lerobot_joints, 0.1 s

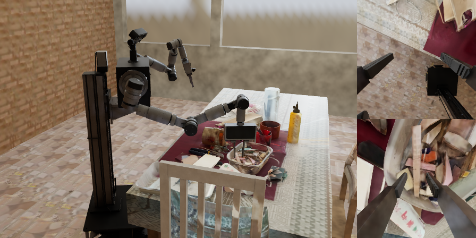R joints 162 -82 -87 -43 -1 115 -96, 623 -380 70, 0 0 -100, 100 -7 0, 37. L joints -147 -58 121 -131 -68 134 -66, 475 407 262, 29 2 -96, -1 -100 -3, 92. Torso joints 562. Base. Head -23 40. Camera 151 -2017 884, 9 94 -34, 100 -9 0
{"right_j1.pos": 161.7, "right_j2.pos": -81.7, "right_j3.pos": -86.6, "right_j4.pos": -43.5, "right_j5.pos": -0.9, "right_j6.pos": 115.1, "right_j7.pos": -95.6, "right_grip.pos": 40, "left_j1.pos": -146.9, "left_j2.pos": -57.9, "left_j3.pos": 120.8, "left_j4.pos": -130.7, "left_j5.pos": -67.7, "left_j6.pos": 134.2, "left_j7.pos": -66.2, "left_grip.pos": 100, "t1.pos": 562.3, "forward.pos": 0.0, "left.pos": 0.0, "turn_left.pos": 0.0, "pan.pos": -22.8, "tilt.pos": 40.1}

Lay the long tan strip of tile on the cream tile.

{"right_j1.pos": 161.6, "right_j2.pos": -81.7, "right_j3.pos": -86.6, "right_j4.pos": -43.2, "right_j5.pos": -0.9, "right_j6.pos": 114.7, "right_j7.pos": -95.6, "right_grip.pos": 39, "left_j1.pos": -146.9, "left_j2.pos": -57.9, "left_j3.pos": 120.8, "left_j4.pos": -130.7, "left_j5.pos": -67.7, "left_j6.pos": 134.2, "left_j7.pos": -66.2, "left_grip.pos": 100, "t1.pos": 562.3, "forward.pos": -0.1, "left.pos": 0.0, "turn_left.pos": 0.0, "pan.pos": -22.8, "tilt.pos": 40.0}
